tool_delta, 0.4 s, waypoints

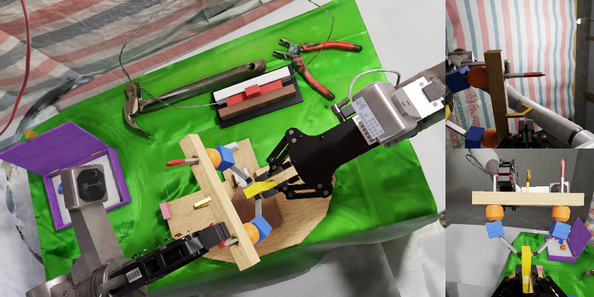R -47 457 24, -88 14 -45, -46 0 89, 11. L -82 339 -26, 83 -39 40, -34 -92 -19, 2. Camera 713, -22 96 15, 98 22 0

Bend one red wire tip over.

R501500501500500500489 L501498499500500500515
